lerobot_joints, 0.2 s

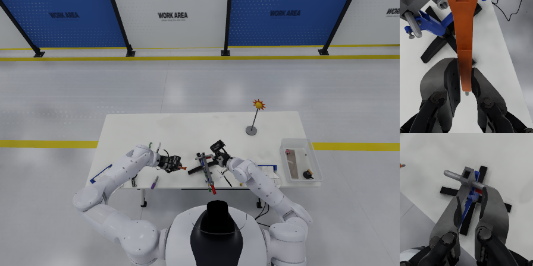R joints -52 -60 50 -117 -45 13 56, 467 -11 266, 60 60 -53, 66 -74 -9, 22. L joints 6 -27 3 -91 78 -50 24, 422 179 198, 4 -74 -67, -91 25 -32, 12. Camera -94 26 1335, 55 3 -84, 2 -100 -3
{"right_j1.pos": -52.0, "right_j2.pos": -60.0, "right_j3.pos": 49.6, "right_j4.pos": -116.8, "right_j5.pos": -45.4, "right_j6.pos": 12.9, "right_j7.pos": 55.9, "right_grip.pos": 18, "left_j1.pos": 5.5, "left_j2.pos": -27.3, "left_j3.pos": 3.3, "left_j4.pos": -90.9, "left_j5.pos": 77.9, "left_j6.pos": -49.8, "left_j7.pos": 23.7, "left_grip.pos": 10}

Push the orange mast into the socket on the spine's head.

{"right_j1.pos": -52.0, "right_j2.pos": -60.0, "right_j3.pos": 49.6, "right_j4.pos": -116.8, "right_j5.pos": -45.4, "right_j6.pos": 12.9, "right_j7.pos": 55.9, "right_grip.pos": 19, "left_j1.pos": 6.9, "left_j2.pos": -28.9, "left_j3.pos": 1.7, "left_j4.pos": -91.1, "left_j5.pos": 65.1, "left_j6.pos": -48.4, "left_j7.pos": 17.4, "left_grip.pos": 0}
